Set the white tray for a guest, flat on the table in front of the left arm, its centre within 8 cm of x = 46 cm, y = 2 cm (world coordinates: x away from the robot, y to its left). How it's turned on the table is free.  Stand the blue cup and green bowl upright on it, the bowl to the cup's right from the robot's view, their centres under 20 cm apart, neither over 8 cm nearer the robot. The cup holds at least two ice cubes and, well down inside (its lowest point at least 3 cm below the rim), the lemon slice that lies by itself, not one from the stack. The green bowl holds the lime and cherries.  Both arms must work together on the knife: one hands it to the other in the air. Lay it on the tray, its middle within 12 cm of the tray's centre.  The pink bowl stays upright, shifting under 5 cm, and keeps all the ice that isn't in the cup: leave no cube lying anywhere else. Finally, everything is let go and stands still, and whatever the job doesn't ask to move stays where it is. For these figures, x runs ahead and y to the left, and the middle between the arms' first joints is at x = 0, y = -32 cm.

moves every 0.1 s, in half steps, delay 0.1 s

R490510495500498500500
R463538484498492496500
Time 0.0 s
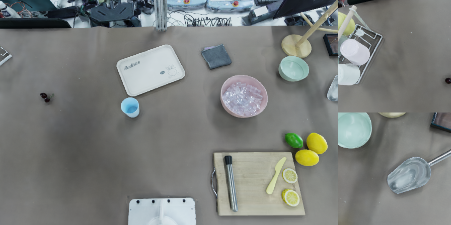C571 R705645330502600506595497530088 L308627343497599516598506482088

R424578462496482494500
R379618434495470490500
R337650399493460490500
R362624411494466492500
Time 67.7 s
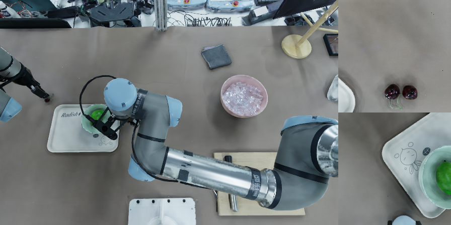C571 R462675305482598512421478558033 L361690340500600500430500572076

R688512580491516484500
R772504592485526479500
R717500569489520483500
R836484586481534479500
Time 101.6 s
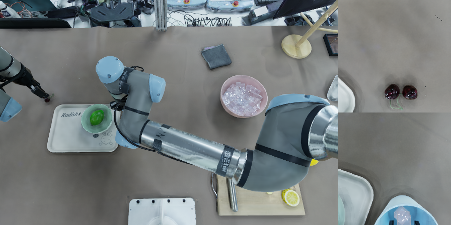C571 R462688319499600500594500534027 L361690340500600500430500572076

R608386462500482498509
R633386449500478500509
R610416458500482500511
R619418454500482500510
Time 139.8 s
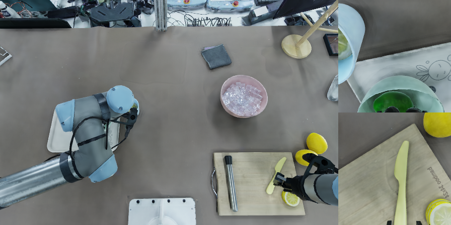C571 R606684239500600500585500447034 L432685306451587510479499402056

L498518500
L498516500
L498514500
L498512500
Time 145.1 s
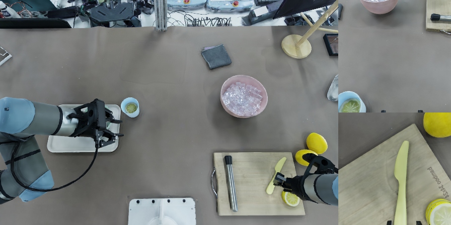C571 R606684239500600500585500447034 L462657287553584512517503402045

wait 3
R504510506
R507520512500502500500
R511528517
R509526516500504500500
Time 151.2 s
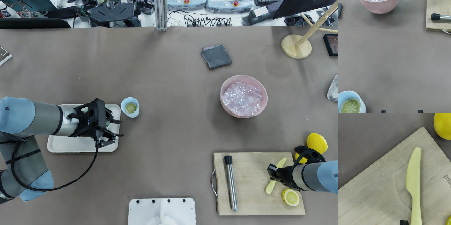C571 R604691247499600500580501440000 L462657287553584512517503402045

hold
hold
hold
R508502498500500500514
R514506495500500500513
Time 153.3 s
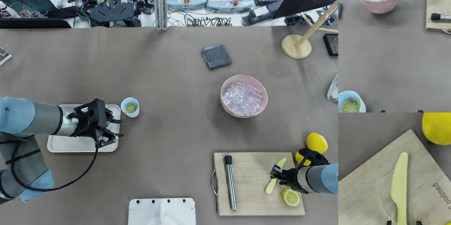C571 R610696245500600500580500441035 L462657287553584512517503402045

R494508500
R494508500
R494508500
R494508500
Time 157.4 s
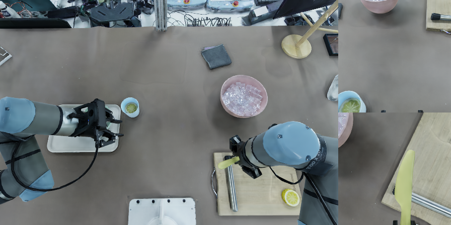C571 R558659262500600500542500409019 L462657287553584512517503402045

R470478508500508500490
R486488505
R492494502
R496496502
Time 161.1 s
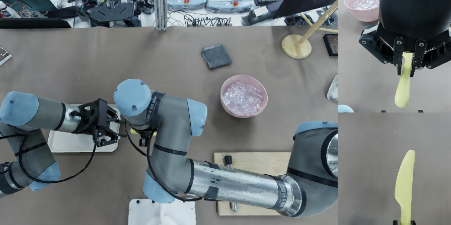C571 R484664286500600500491500400019 L465659287560580503505501400045

L526508501499532482500
L522510501499524488500
L520510501501516490500
L518510501500510494500
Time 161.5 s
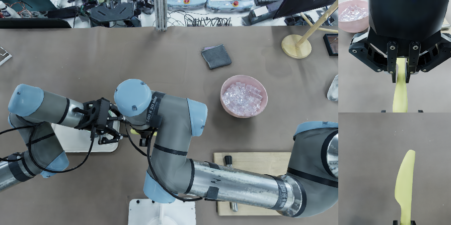C571 R485664286500600500491500400019 L469660287565576495492500400045

L516510501500506496500
L514508501
L512508499
L512508499
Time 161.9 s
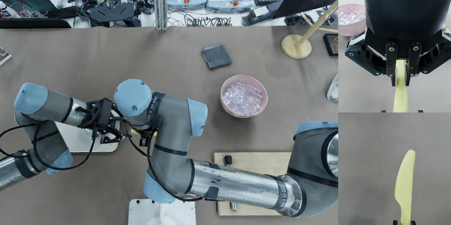C571 R485664286500600500491500400019 L470661287566574493489500401045

L510508499
L510508499
L508506500
L508506500
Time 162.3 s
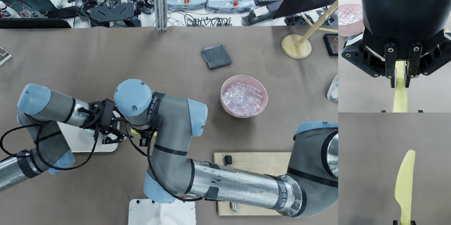C571 R485664286500600500491500400019 L471662286566574492488500401045

L508506500
L508506500
L508506500
L508506500
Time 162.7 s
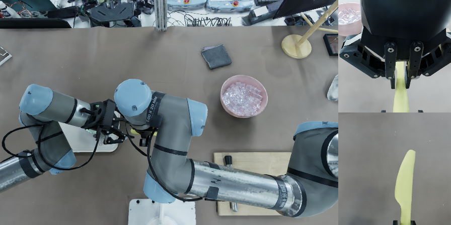C571 R485664286500600500491500400019 L472663286566574492488500401045

L506506500
L506506500
L506506500
L506506500
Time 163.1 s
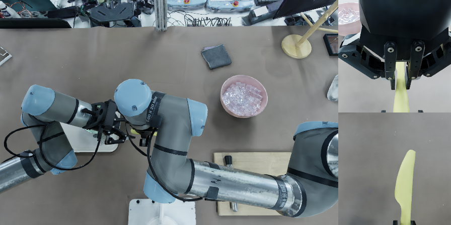C571 R485664286500600500491500400019 L473663286566574492488500401045

L506504500
L504502500
hold
L504500500500500500460
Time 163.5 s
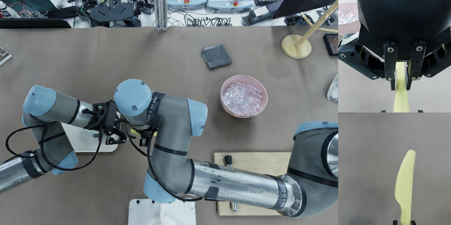C571 R485664286500600500491500400019 L473664286566574492488500401045

L504500500500500500460
L502500500500500500460
hold
L500500500500500500472
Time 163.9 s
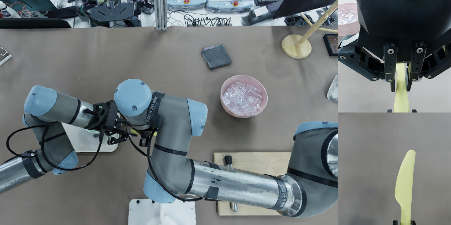C571 R485664286500600500491500400019 L474664286567574492488500401026

L500500500500500500478
L500500500500500500478
R500498500500500500522 L500500500500500500478
R500498500500500500522
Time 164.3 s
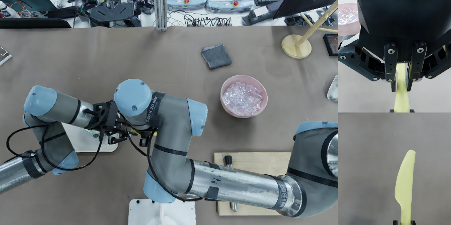C571 R485664286500600500491500400019 L474664286567574492488500401023

R500498500500500500522
R500498500500500500522
R508470500500500500519
R516442499
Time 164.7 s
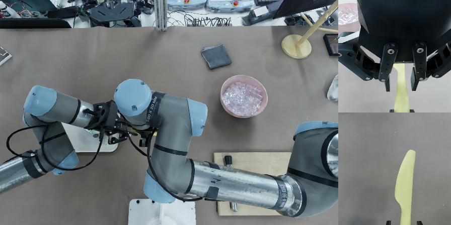C571 R485664286500600500491500400038 L474664286567574492488500401023

R552418499
R588402499
R620396498
R644398500
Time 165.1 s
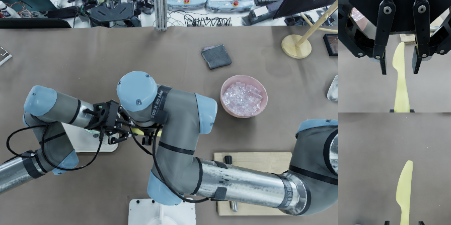C571 R490655286500600500491500400040 L474664286567574492488500401023

R640406499
R632416499
R596440499
R564462497
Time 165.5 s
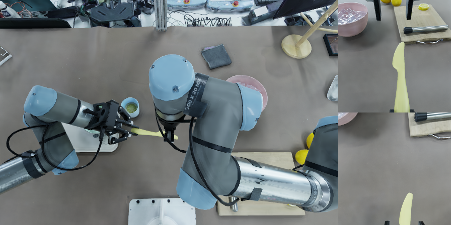C571 R506643286500600500491500400040 L474664286567574492488500401023

R536480498
R520492497
R510498499
R506500498
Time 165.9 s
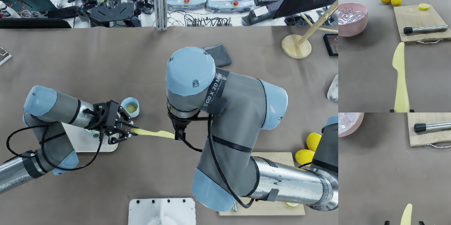C571 R511640286500600500491500400040 L474664286567574492488500401023

R504502500
hold
hold
hold
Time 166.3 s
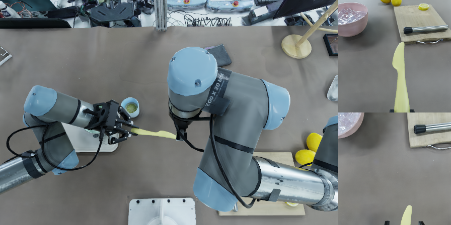C571 R512640286500600500491500400040 L474664286567574492488500401023

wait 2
L484506503
L437522513
L371542525
L290560533500498500490
L218572531
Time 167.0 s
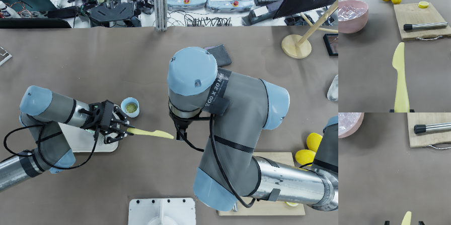C571 R512640286500600500491500400040 L467666288567574492488500401023

L261556522
L223554508500496500490
L296534499
L262532486
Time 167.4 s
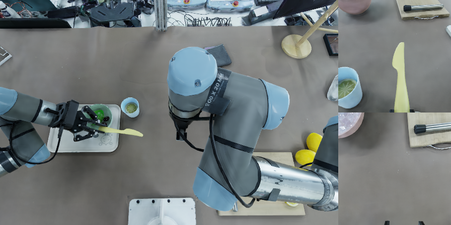C571 R512640286500600500491500400040 L437674291567574493489500401023

L245526469
L295518471
L300514464500496500490
L344508466
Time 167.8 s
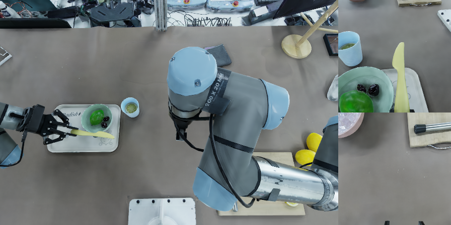C571 R512640286500600500491500400040 L409678288567574494490500400023

L389504474
L429502482
L462500490
L480500495
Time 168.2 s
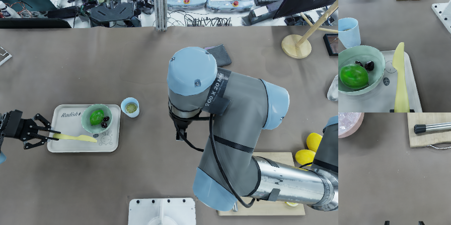C571 R512640286500600500491500400040 L394678285567574494491500400023

L490500497
L496500500
hold
hold
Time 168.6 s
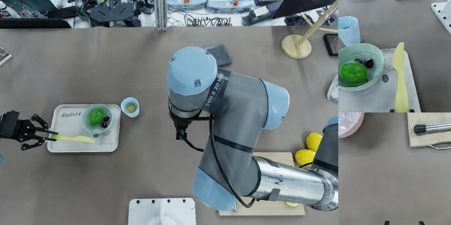C571 R512640286500600500491500400040 L393678285567574495492500400023

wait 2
L500512500
L500524500
L502534500
L504532500
L504536500
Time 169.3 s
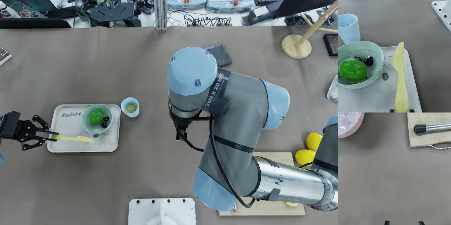C571 R512640286500600500491500400040 L392681285567574495492500400023

L504538500
L502542500
L502536500
L502536500
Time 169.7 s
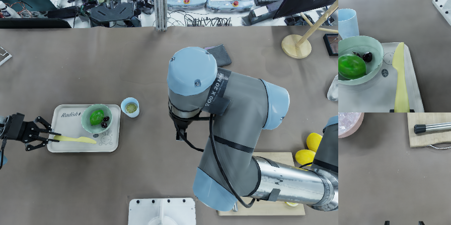C571 R512640286500600500491500400040 L392685285567574495492500400023

L504534500
L504534500
L504532498
L504530498
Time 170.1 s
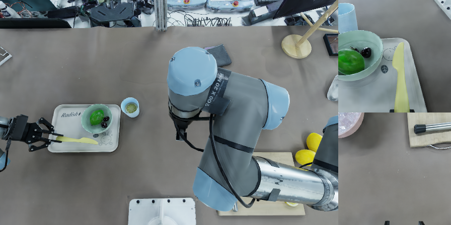C571 R512640286500600500491500400040 L392689285567574495492500400023

L502528498
L502526500
L502524500
L504522500
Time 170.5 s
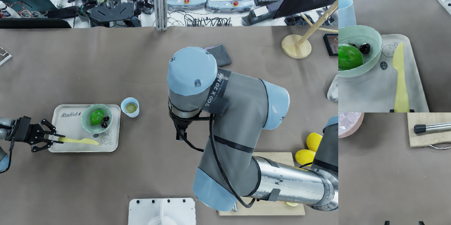C571 R512640286500600500491500400040 L392693285567574495492500400023

L504520500
L504518500
L504516500
L504512500
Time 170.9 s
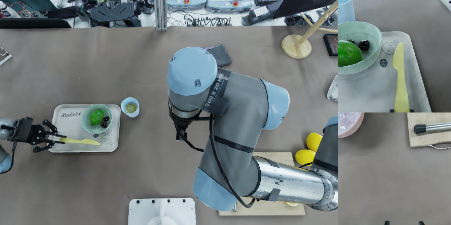C571 R512640286500600500491500400040 L392695285567574495492500400023

L504510500
L502510498
L502510498
L502510498
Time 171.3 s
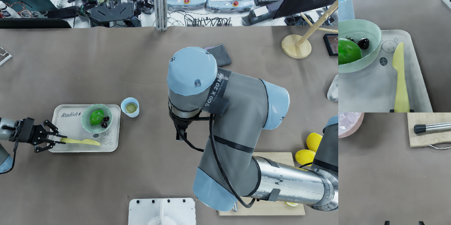C571 R512640286500600500491500400040 L392696285567574495492500400023

L504510500
L504508500
L504508500
L504508500
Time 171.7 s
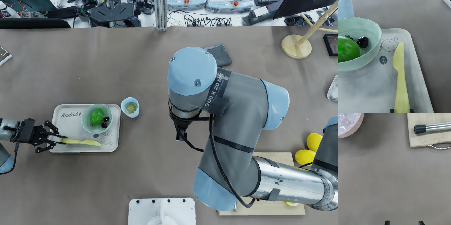C571 R512640286500600500491500400040 L392697285567574495492500400023

L504508500
L504508500
L504510500
L502510500
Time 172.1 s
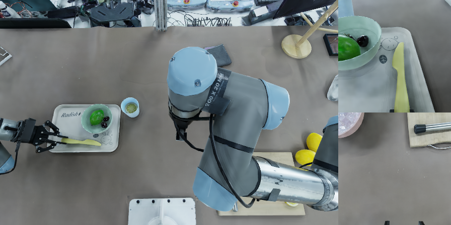C571 R512640286500600500491500400040 L392698285567574495492500400023

L502508498
L502506498
L504504498
L504502500
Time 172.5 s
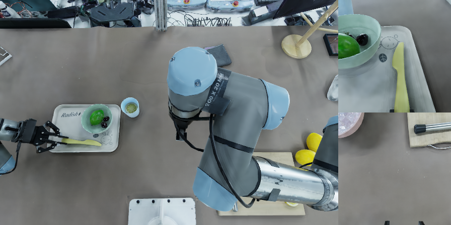C571 R512640286500600500491500400040 L392699285567574495492500400023

L504502500
hold
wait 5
L500498500500500500514
L500498500500500500511
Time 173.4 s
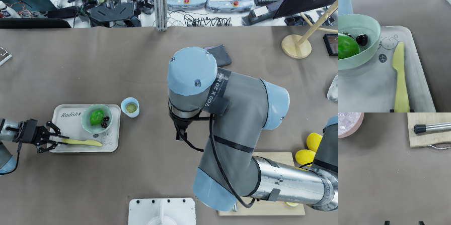C571 R512640286500600500491500400040 L393700285567574495492500400023

L490476501500500500511
L482454505500500500511
L505430520499500512516
L534414534501498524512
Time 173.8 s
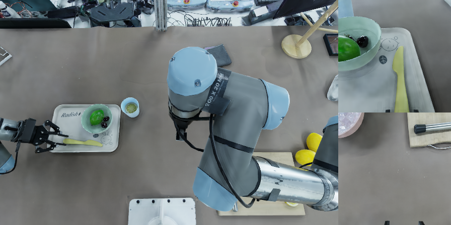C571 R512640286500600500491500400040 L392697285567574495492500400033

L568408548500496534524
L591406555502496540524
L605408558502494542524
L613408560502494544523
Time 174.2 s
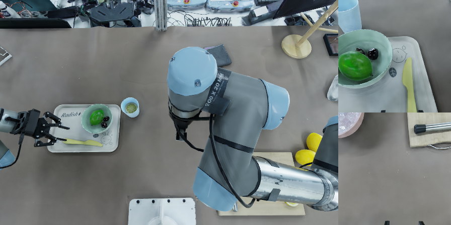C571 R512640286500600500491500400040 L399687290557582495493500400051

L615408562502494544525
L619408562502496546523
L607416556502496542520
L596424549502496536519
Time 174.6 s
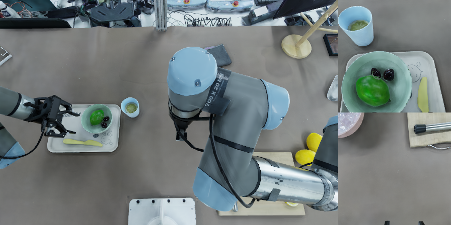C571 R512640286500600500491500400040 L413677298541591497495499400075

L566446533501498526507
L541466520501498516507
L522480509499500510500
L510490505
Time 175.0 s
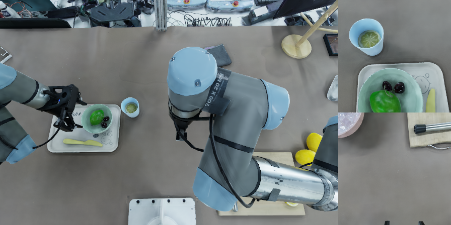C571 R512640286500600500491500400040 L422670303530595498497499400088

L506496500
L504498500
hold
hold
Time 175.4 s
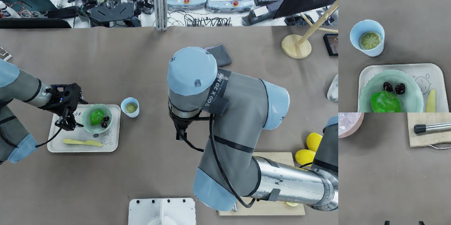C571 R512640286500600500491500400040 L423669303528596498497499400088

hold
L511508511500498502500
L546526536501496512500
L595544569501494524500
L641554591502494538500
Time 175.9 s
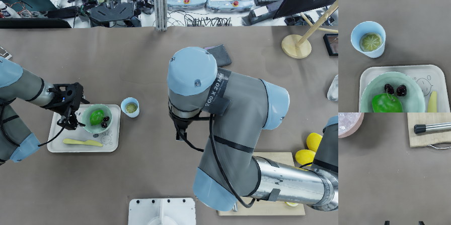C571 R512640286500600500491500400040 L426670305527596498497499400088

L675546599502494546500
L682530588501496548500
L655514564502498540500
L608504540501498528500
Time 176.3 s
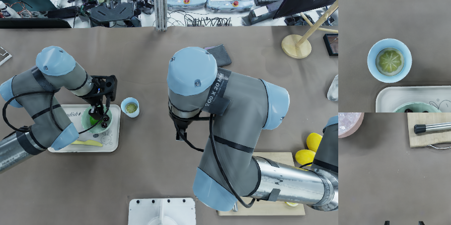C571 R512640286500600500491500400040 L445675316510600500500500400088

L565500519501500518500
L534500510499500510500
L514500505
L506502502
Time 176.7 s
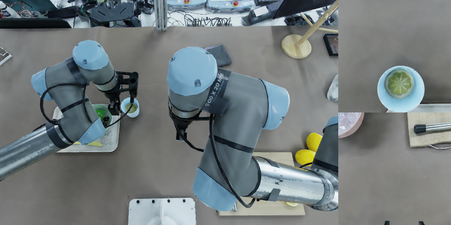C571 R512640286500600500491500400040 L455675320501600500500500400088

hold
hold
hold
hold
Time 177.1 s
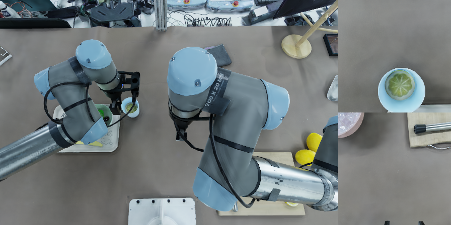C571 R512640286500600500491500400040 L456676320500600500500500400088

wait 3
L508508498
L514516499
L520524499
L522522499
L522522499
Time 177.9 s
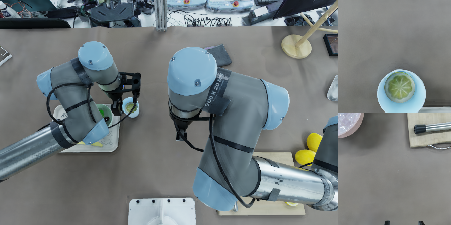C571 R512640286500600500491500400040 L457677320500600500500500400088

L522522499
L522524499
L520524499
L520522499
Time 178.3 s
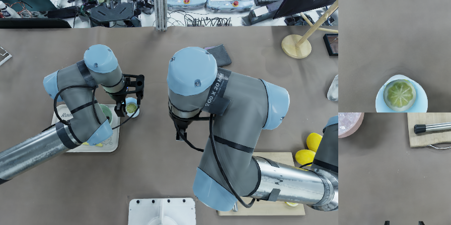C571 R512640286500600500491500400040 L459680319500600500500500400088

L514516501
L512516501
L510514501
L508516500
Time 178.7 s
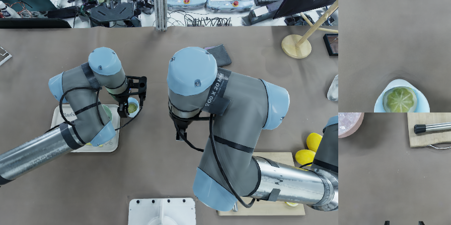C571 R512640286500600500491500400040 L461683319500600500500500400088

L508516500
L506514500
L506514500
L506512500
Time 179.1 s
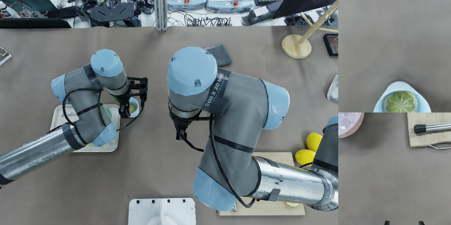C571 R512640286500600500491500400040 L461685319500600500500500400088

L506510500
L504510500
L504508500
L502508500
